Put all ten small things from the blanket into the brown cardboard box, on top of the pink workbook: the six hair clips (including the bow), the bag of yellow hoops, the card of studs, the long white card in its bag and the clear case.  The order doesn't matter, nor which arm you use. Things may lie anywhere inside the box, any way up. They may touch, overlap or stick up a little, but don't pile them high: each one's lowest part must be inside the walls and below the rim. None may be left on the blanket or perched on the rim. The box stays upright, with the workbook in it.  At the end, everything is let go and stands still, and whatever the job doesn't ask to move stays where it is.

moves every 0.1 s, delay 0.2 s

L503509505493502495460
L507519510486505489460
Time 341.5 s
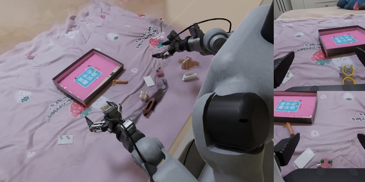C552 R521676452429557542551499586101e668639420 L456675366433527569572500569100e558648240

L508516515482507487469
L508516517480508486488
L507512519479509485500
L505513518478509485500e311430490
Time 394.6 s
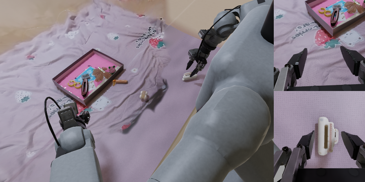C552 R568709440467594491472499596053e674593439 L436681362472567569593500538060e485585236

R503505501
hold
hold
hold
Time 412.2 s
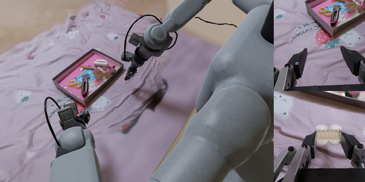C552 R480695428461591515534499594042e582598467 L436681362472567569593500538060e485585236

R445499551503510505490e479517490
R446500550502510504490
R445499551502509504490
R446499552502509505490
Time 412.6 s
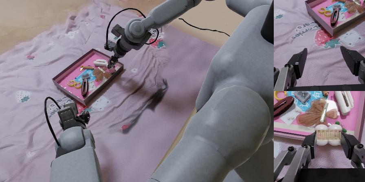C552 R458695448458588523546499589042e572602463 L436681362472567569593500538060e485585236

R449508552502510504490
R450516550502509503490
R466530537502507502490e470526471
R483541528502507502490e480530474
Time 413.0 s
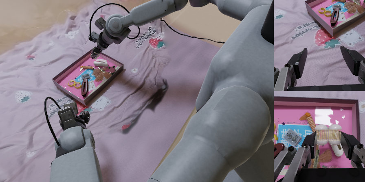C552 R435697465455585529555500583042e559606455 L436681362472567569593500538060e485585236

R497540512500505501490
R501527505
R501511504
R501503502
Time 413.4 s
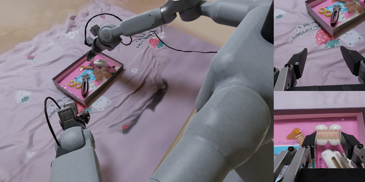C552 R431711472455583533560500580042e551614447 L436681362472567569593500538060e485585236

hold
hold
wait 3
R500500501500500500528
R500500501500500500528
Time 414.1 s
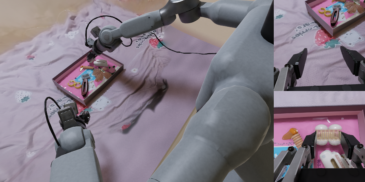C552 R431711472455583534560500580042e551615446 L436681362472567569593500538060e485585236

R500499500500500499521
R500499500500500499506
R502488497
R505478495
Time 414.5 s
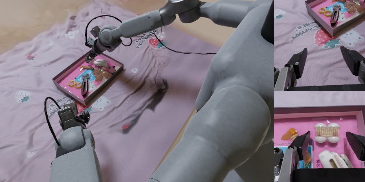C552 R431711473456583534560500580068e552614447 L436681362472567569593500538060e485585236

R513469481500495501500
R523467466500492502500
R534471453500490502500
R537473444500488502500
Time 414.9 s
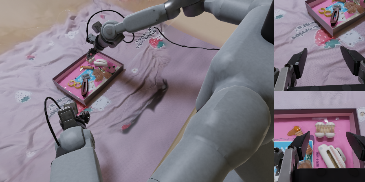C552 R438701469455582534558499582068e559610454 L436681362472567569593500538060e485585236

R540476443500486502500
R541477444500486502500e540501517
R538480450500488502500e536505513
R534482452499488502500
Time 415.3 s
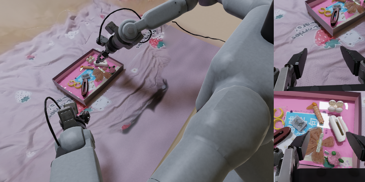C552 R454690449447580527544499590068e575606463 L436681362472567569593500538060e485585236

R526485465500490501500
R519489476501491501500
R509494487501495501500
R504499495
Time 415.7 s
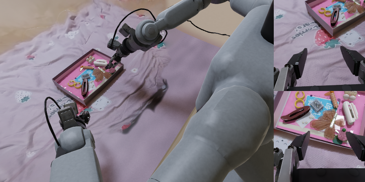C552 R464684435442579519531500595068e585606467 L436681362472567569593500538060e485585236

hold
hold
hold
hold
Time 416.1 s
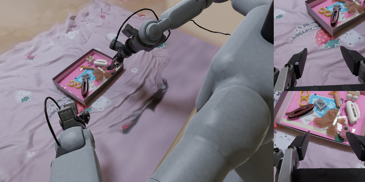C552 R465684434441579519530500595068e586605467 L436681362472567569593500538060e485585236

hold
hold
hold
hold
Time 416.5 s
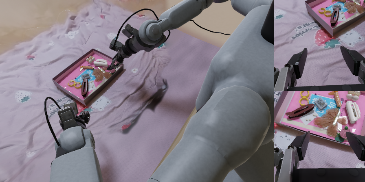C552 R465684434441579519530499596068e586605467 L436681362472567569593500538060e485585236

hold
hold
hold
hold
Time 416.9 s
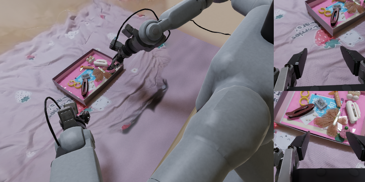C552 R465684434442579519529499596068e586605467 L436681362472567569593500538060e485585236

hold
hold
hold
hold
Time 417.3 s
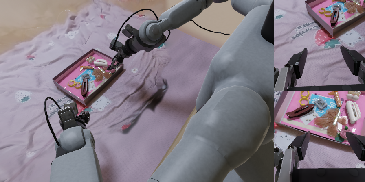C552 R465684434442579519529499596068e586605467 L436681362472567569593500538060e485585236

done
